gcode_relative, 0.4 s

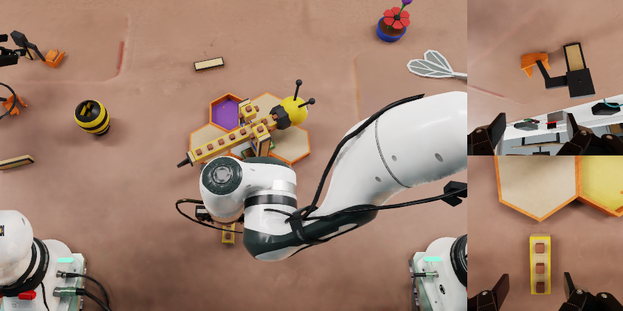R 101 49 81, -1 0 -100, -3 -100 0, 69. L 605 663 141, 62 -44 -65, 62 78 6, 76. Camera -89 19 1042, 36 1 -93, 0 -100 -2

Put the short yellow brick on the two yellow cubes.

T1 G91 G1 X0.2 Y-0.8 Z1.1 A0.0 B0.0 C0.0 S69.4
T2 G91 G1 X7.7 Y25.1 Z0.3 A-1.2 B-0.3 C4.5 S75.8
